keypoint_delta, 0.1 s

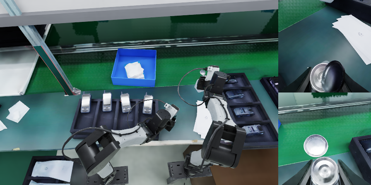R 353 687 564, 12 44 89, 99 0 -13, 34. L 161 771 378, 61 49 63, 73 -2 -69, 35. Camera 889, -2 83 56, 100 2 0

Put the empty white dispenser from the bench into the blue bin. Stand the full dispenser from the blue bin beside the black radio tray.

R502504494544501494476501501 L496539498464517521514515473
